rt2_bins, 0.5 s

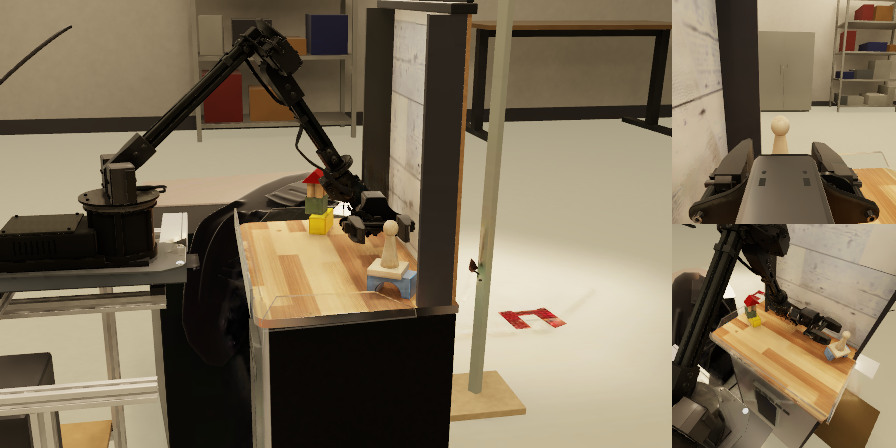R 340 -86 72, -7 -100 5, -100 7 1, 55. Camera 106 -993 375, 18 94 -30, 98 -18 0

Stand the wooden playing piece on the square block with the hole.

0 128 136 131 128 128 128 0
